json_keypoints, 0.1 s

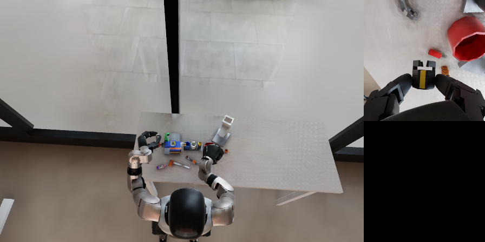R 335 -158 77, 5 -49 -87, 100 3 4, 33, tips -12 62 129, -13 103 126, -47 42 59. L 353 158 258, 61 -74 -27, 67 67 -32, 25, tips 6 68 124, 8 100 131, 45 42 56. Camera -99 14 1254, 48 3 -88, 6 -100 1
{"right": {"points": [328.4, -100.0, 182.0, 308.2, -159.1, 76.2, 360.8, -157.6, 78.4], "thumb": [-12.2, 61.9, 128.7], "index": [-13.0, 103.0, 126.3], "middle": [-47.4, 41.9, 59.0]}, "left": {"points": [279.5, 247.0, 289.4, 368.2, 172.9, 250.4, 338.1, 142.9, 264.6], "thumb": [6.3, 67.5, 124.0], "index": [7.5, 99.8, 130.6], "middle": [45.1, 41.8, 55.6]}}

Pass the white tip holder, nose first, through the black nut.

{"right": {"points": [336.4, -102.7, 196.1, 318.1, -149.7, 85.5, 356.4, -151.6, 86.7], "index": [-13.1, 103.2, 126.3]}, "left": {"points": [280.5, 228.7, 293.7, 364.9, 144.9, 271.5, 343.4, 126.0, 282.3], "index": [7.6, 100.0, 130.7], "middle": [45.1, 41.8, 55.5]}}
